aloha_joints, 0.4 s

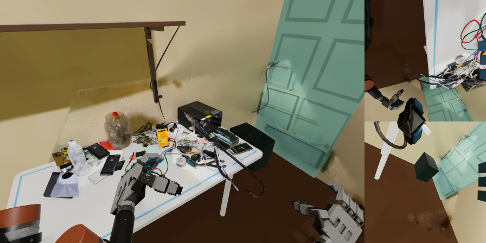R joints 115 -86 22 34 -64 -105 -13, 565 -517 -8, 70 10 -70, -11 99 3, 141, tips -102 -34 150, -164 -201 127, -135 -219 125, -105 -237 123. L joints -131 -104 -14 100 49 -104 71, 512 52 178, 13 -72 -68, 76 51 -40, 145, tips -104 36 147, -157 205 127, -128 223 125, -95 235 127. Torso joints 280. Base. Camera 124 -1 655, 86 1 -51, 0 -100 -1
[-2.285, -1.808, -0.246, 1.749, 0.850, -1.818, 1.238, 1.00, -0.104, 0.036, 0.147, -0.157, 0.205, 0.127, -0.128, 0.223, 0.125, -0.095, 0.235, 0.127, 2.006, -1.500, 0.384, 0.600, -1.111, -1.840, -0.222, 1.00, -0.102, -0.034, 0.150, -0.164, -0.201, 0.127, -0.135, -0.219, 0.125, -0.105, -0.237, 0.123, 0.280, 0.000, 0.000, 0.000]

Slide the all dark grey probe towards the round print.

[-2.284, -1.808, -0.246, 1.749, 0.850, -1.817, 1.238, 1.00, -0.105, 0.036, 0.147, -0.157, 0.205, 0.127, -0.127, 0.223, 0.126, -0.095, 0.234, 0.127, 2.006, -1.500, 0.384, 0.600, -1.111, -1.840, -0.222, 1.00, -0.102, -0.034, 0.150, -0.164, -0.201, 0.127, -0.135, -0.219, 0.125, -0.105, -0.237, 0.123, 0.280, 0.019, -0.008, 0.000]
